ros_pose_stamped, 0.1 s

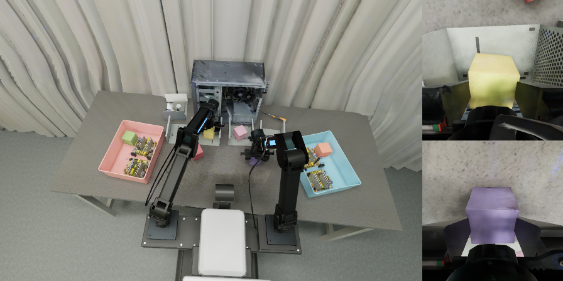R 368 -177 49, 21 0 -98, -3 100 -1, 53. L 534 79 52, 14 -2 -99, 11 99 -1, 54. Camera -188 37 1146, 51 2 -86, 4 -100 0
right_pose: {position: {x: 0.3677, y: -0.1770, z: 0.0489}, orientation: {x: -0.015, y: 0.995, z: -0.001, w: 0.103}}
right_gripper: {position: 0.0535}
left_pose: {position: {x: 0.5337, y: 0.0793, z: 0.0520}, orientation: {x: 0.052, y: 0.996, z: -0.007, w: 0.069}}
left_gripper: {position: 0.0536}

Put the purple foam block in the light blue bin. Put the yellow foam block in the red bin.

right_pose: {position: {x: 0.3677, y: -0.1769, z: 0.0489}, orientation: {x: -0.015, y: 0.995, z: -0.001, w: 0.103}}
right_gripper: {position: 0.0125}
left_pose: {position: {x: 0.5337, y: 0.0793, z: 0.0519}, orientation: {x: 0.052, y: 0.996, z: -0.007, w: 0.069}}
left_gripper: {position: 0.0129}
